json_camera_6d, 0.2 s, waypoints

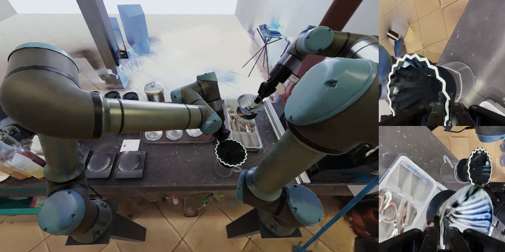R 325 -120 733, -46 74 48, -71 1 -70, 6. L 151 82 715, 28 89 37, -45 -22 87, 6. Camera 772, 1 -63 -78
{"right": {"position": [0.325, -0.120, 0.733], "rotation": [0.527, 0.667, -0.526, -0.712, 0.009, -0.702], "gripper": 0.006}, "left": {"position": [0.151, 0.082, 0.715], "rotation": [-0.850, 0.404, -0.338, -0.448, -0.217, 0.867], "gripper": 0.006}}

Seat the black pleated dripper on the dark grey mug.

{"right": {"position": [0.325, -0.120, 0.733], "rotation": [0.527, 0.667, -0.526, -0.712, 0.009, -0.702], "gripper": 0.000}, "left": {"position": [0.126, 0.056, 0.685], "rotation": [-0.850, 0.405, -0.337, -0.447, -0.218, 0.868], "gripper": 0.000}}
